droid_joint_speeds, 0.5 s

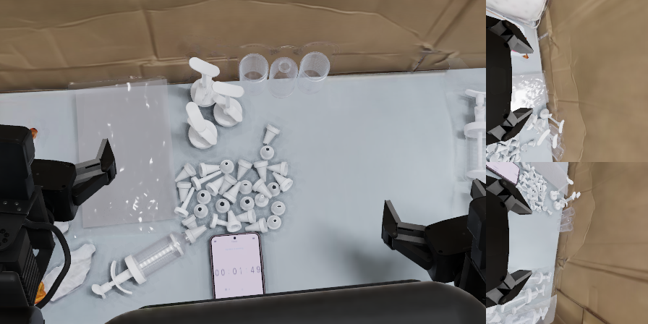R joints 58 -9 -3 -142 -6 28 5, 252 -227 158, 80 13 -59, 15 -99 -1, 107. L joints 34 9 1 -137 4 47 -5, 357 227 157, 80 -13 -59, -16 -99 0, 107. Camera 162 13 920, 18 -1 -98, -8 -100 0

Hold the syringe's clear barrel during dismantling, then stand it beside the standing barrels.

[0.00, 0.00, 0.00, 0.00, 0.00, 0.00, 0.00, 0.00, -0.02, -0.29, 0.37, 0.16, 1.83, -0.13, 0.93, 0.32]
